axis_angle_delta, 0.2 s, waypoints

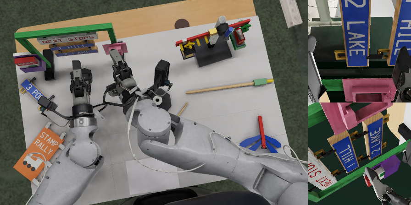R 511 89 183, 84 30 -45, -50 12 -86, 115. L 542 189 129, 100 -5 0, 0 0 100, 66. Camera 225 27 1186, 17 -3 -99, -17 -98 0

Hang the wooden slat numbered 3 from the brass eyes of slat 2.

right position: 0.0 0.0 0.0
left position: -0.3 0.2 -0.1; rotation: 0.85 0.25 -0.47 0.3; gripper: 6.6
